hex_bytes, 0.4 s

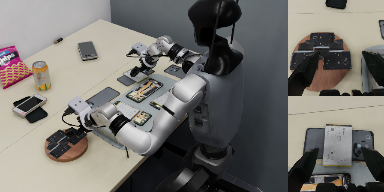R -20 874 1318, -46 79 41, 67 0 75, 81. L -230 851 938, -60 67 43, 59 1 81, 81. Camera 910, 0 61 79, 100 0 0

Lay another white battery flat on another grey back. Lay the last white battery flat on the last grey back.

5D172E5F5BE181D33900074BD386F884C83A7C8000
